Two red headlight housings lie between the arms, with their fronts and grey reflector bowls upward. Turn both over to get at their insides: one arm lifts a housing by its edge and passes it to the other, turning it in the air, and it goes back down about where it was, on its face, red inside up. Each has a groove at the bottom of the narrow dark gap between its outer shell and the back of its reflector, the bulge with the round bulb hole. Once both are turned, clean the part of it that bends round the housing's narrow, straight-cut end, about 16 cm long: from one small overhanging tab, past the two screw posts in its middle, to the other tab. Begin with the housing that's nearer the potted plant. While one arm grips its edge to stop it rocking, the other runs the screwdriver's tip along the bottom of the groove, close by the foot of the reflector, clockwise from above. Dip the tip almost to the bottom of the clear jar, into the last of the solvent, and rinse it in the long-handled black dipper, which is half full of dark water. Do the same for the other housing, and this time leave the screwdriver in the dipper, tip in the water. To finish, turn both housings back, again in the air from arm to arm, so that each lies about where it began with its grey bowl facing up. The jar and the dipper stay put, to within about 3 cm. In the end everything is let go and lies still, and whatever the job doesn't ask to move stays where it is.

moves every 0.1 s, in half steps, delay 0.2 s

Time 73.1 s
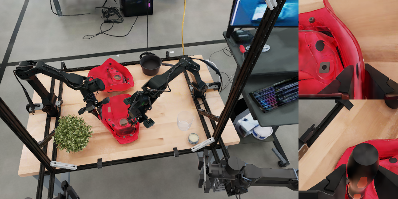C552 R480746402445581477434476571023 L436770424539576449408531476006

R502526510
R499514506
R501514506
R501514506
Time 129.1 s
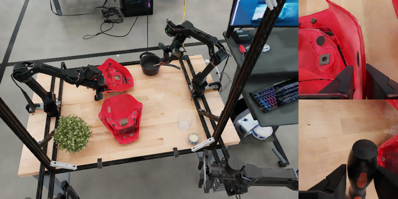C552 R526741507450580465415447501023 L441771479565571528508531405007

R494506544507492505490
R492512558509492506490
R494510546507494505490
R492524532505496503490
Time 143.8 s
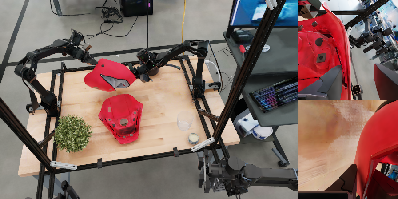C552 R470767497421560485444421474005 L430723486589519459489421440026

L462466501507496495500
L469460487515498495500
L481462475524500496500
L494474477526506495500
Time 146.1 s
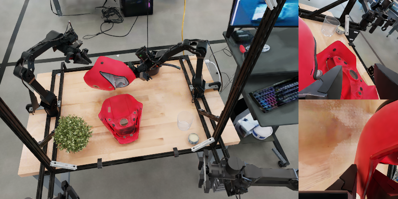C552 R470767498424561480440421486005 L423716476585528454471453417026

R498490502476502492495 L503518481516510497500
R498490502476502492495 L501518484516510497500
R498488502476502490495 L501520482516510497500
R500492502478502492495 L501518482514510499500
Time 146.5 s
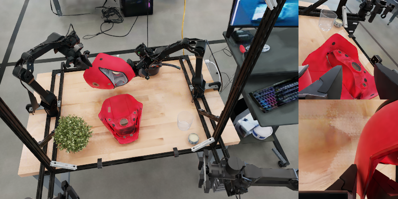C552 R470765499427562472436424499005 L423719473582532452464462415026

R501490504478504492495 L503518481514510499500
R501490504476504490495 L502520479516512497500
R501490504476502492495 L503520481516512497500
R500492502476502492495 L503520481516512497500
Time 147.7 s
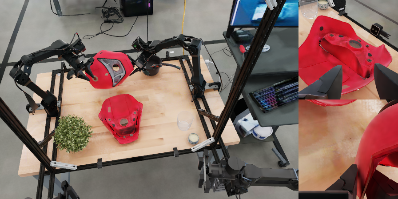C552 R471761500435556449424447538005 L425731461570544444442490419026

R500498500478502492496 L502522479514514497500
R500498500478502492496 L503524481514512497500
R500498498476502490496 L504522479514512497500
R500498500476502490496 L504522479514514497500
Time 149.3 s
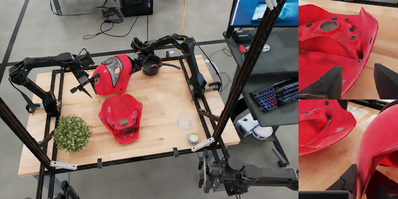C552 R471760500441532426423505563005 L427749446551562441416521449026

R500502502480500491496 L501520484512512498500
R500504502482500491496 L501518486512510498500
R500502502486500492496 L502516487510508498500
R500508500491500496496 L502512489508508499500
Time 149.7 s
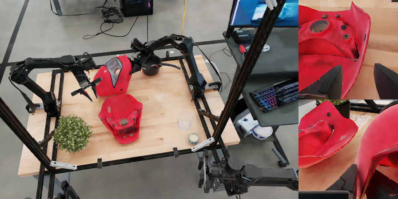C552 R471760500442526423424519563005 L428752442547567442413526459026

R500512500 L500510490506506499500
R500516500498500498496 L500510490506506499500
R500512500 L501510494506506499500
R500512500496500499496 L499508494504506499500
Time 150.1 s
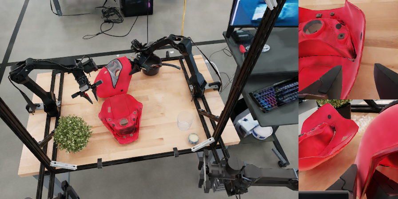C552 R471762501442524422425523562005 L428754441545569443411528464026

R500510500 L501508494504504499500
R500510500 L501508494504504499500
R500508500 L499508494
R500504500 L499506496502502500500
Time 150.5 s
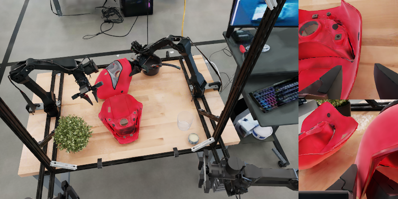C552 R471764501442523422426525562005 L428756439544570444410530468026

R500506500 L499506496502504500500
R502508500498500498496 L501504496504504499500
R500508500 L501506494504504499500
R500508500 L499506494504504499500
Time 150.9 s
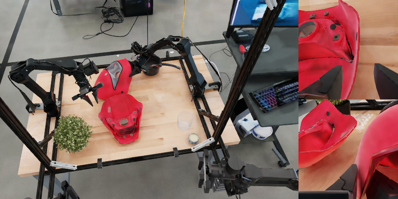C552 R471766501442523422426525562005 L428757439543571444410531471026

R502512500 L499506496504504499500
R502512500 L499506494
R500514498 L501508494504504499500
R500512500 L501506496
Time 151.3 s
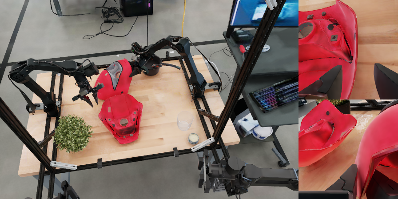C552 R471767501442522422425525562005 L428758437542572445409533474026

R502508498
hold
hold
hold
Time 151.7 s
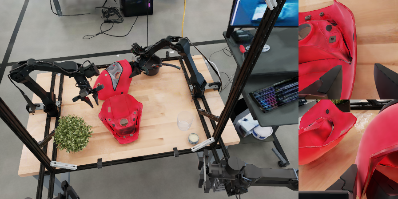C552 R471768501442522421425524562005 L428758437541573445409533475026

hold
L503508495
L516522487
L528540473
L534552461
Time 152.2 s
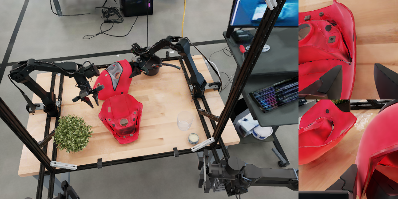C552 R471768501442522421425524562005 L429760436541573445409533476026

L531556458
L523546461
L515530473
L506512489
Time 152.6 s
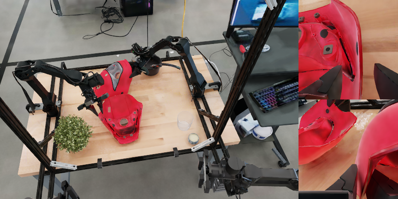C552 R471768501442523421425524562005 L435770428541573445409533476026

L502504498
hold
hold
hold
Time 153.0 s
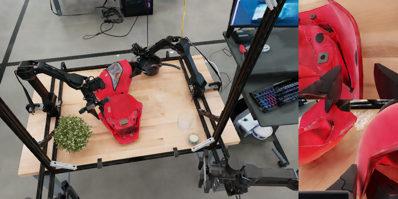C552 R471768501442523421425524562005 L436772427541573446409533476026

L500500500498500498474
L500500500498502498474
L500500500500500500486
L500498500500500500494
L500498500500500500494
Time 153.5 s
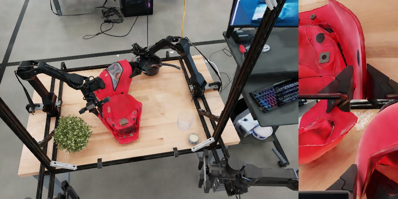C552 R471768501442523421425524562005 L436772427541572445409533475007

L500500502500500500494
L502480500
L504460497499502496494
L502448498506502497494
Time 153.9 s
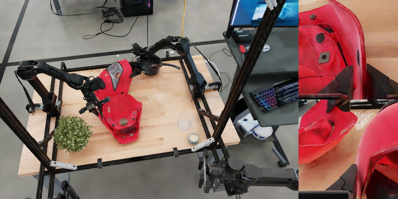C552 R471768501442523421425524562005 L436772427541573445409532475007

L502446500514504497494
L508464499524508498494
L513486502530508499494
L518490499532510498494
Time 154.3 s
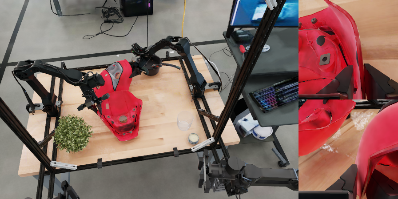C552 R471768501442523421425525562005 L436763426539577450408534481007

L522484498532510496494
L528472497532510496494
L530464497532510496494
L534456496534510496494
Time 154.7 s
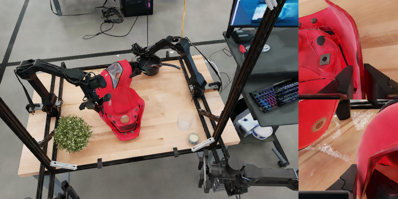C552 R471768501442523421425525562005 L440761426537586466408538496007

L538452497534510496494
L542450496532510496494
L542452498532508498494
L538456497532508498494
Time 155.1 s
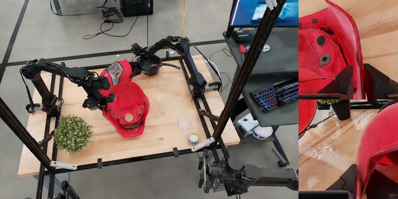C552 R471768501442523421425525562005 L447752425536592483408538512007

L534458496530508497494
L526468497524506498494
L522474498518506499494
L512486500508504499494
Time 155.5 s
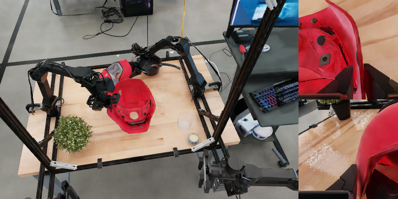C552 R471768501442523421425525562005 L454745424536593499410535524007

L504492499
hold
L502496500
L502496500
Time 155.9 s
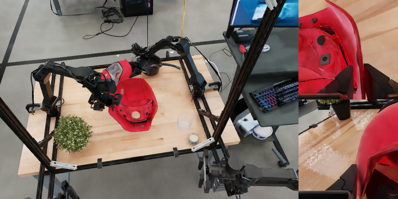C552 R471768501442523421425525562005 L456744424536593502410534528007

L502496500
L502496500
hold
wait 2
R500500500502500498522
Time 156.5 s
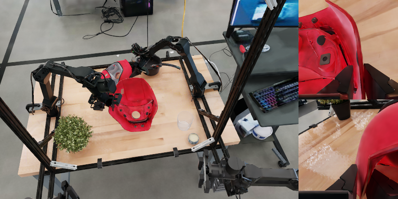C552 R471768501442523421425525562005 L456744424536593502410534528007

R498500502502500500522
R498498500500500500517
hold
hold
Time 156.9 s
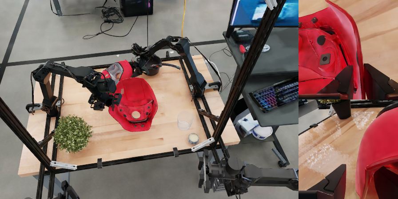C552 R471768501443523421425525562025 L456744424536593502410534528007

hold
hold
R510498512
R519492527
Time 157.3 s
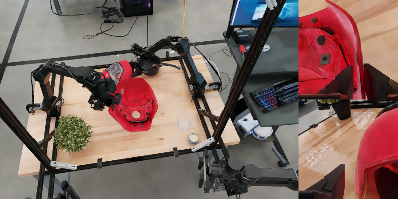C552 R471768501443523421426526562025 L456744424536593502410534528007

R532486541
R537482548500502500500
R547466534502506498500
R554454519503510493500
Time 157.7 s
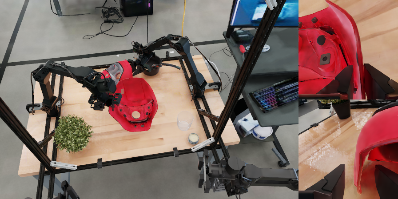C552 R477765508443523421426525562025 L456744424536593502410534528007

R550448485508510486500
R545450465513512481500
R525450449514512479500
R510448441514512477500
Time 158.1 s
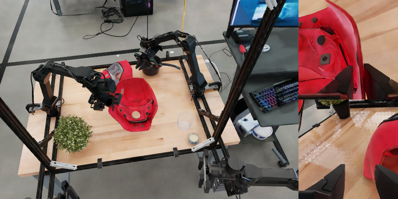C552 R486755507439532427432527568025 L456744424536593502410534528007

R495444440513510479500
R490442443511508482500
R484440446512508486500
R484438444510508488500
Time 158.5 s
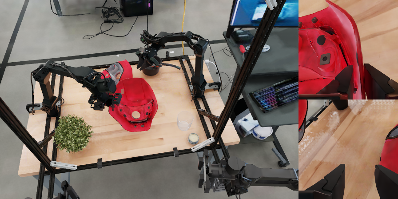C552 R486744495441547435441530575025 L456744424536593502410534528007

R486440444508508488500
R486438446508506490500
R486440446508508488500
R488440443508508488500
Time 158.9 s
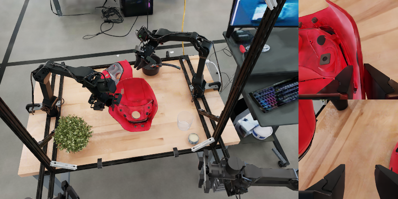C552 R483732484442556441447528580025 L456744424536593502410534528007

R486442444506510489500
R485446442506510489500
R483454442507512484500
R481456440509512484500
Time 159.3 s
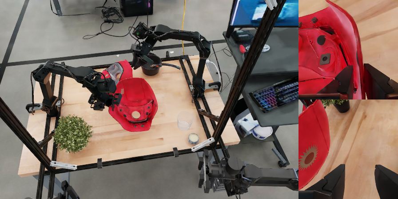C552 R480720473443564448454527584025 L456744424536593502410534528007

R483470450510510486500
R487484462508508488500
R491492473506508491500
R492492477503506493500
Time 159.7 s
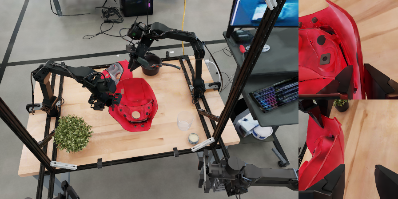C552 R477714462447573456461525589025 L456744424536593502410534528007

R495494483501504496500
R496496487504504497500
R496500489
R496500491502504498500
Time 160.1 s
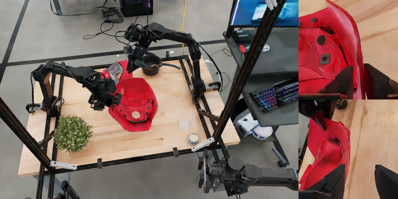C552 R476713458448576460465524591025 L456744424536593502410534528007

R496500491501504496500
R498498490
R498498490502502498500
R496500491504502497500
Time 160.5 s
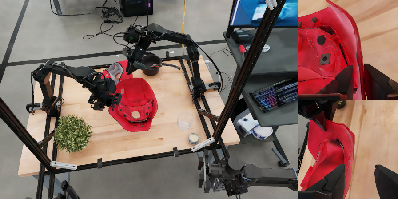C552 R475713456449577462467523592025 L456744424536593502410534528007

R497498494
hold
hold
hold
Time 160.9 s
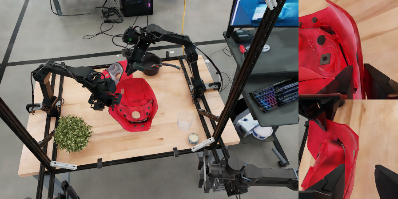C552 R475713455450579464468522592025 L456744424536593502410534528007

hold
R489516494
R463546476
R449574465498500500500
R456566469
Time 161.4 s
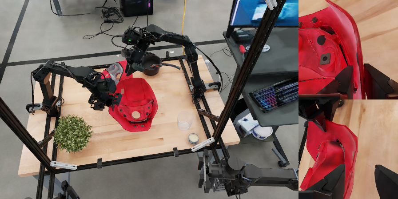C552 R472716453450578464468522592025 L456744424536593502410534528007

R479534486
R495506497
hold
hold
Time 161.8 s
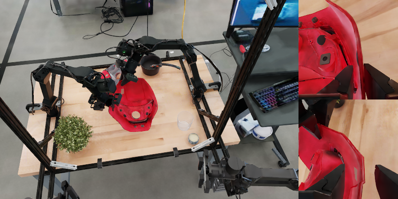C552 R466726449450578463468523592025 L456744424536593502410534528007

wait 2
R500500502500500500474
R502500500500500500474
R502500500500500500486
R500502498500500500495
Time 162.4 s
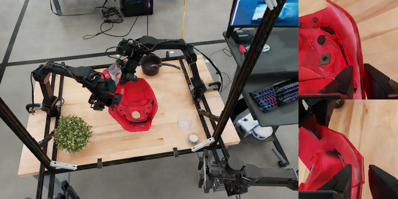C552 R467725449449578464469522592006 L456743424536593502410534527007

R500500500500500500495
R500500500500500500495
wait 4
L498502500500500500520
L498506500500500502520
L490484500500500502516
L482466499
